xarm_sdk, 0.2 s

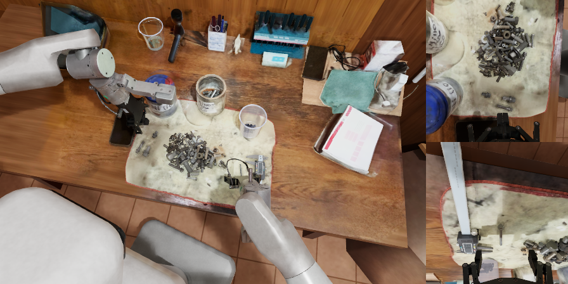R 402 -122 54, 44 24 -86, -44 90 3, 70. L 401 191 181, 7 -25 -96, -96 -28 0, 0. Camera 118 -151 949, 36 16 -92, 41 -91 0
right.set_servo_cartesian([401.8, -121.9, 54.2, 178.3, 30.1, -154.8])
right.set_gripper_position(850)
left.set_servo_cartesian([401.3, 190.9, 180.6, 179.8, -15.2, -73.4])
left.set_gripper_position(0)

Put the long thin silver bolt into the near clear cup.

right.set_servo_cartesian([402.9, -125.3, 52.7, 180.2, 30.0, -153.2])
left.set_servo_cartesian([401.2, 190.8, 180.5, 179.8, -15.2, -73.4])
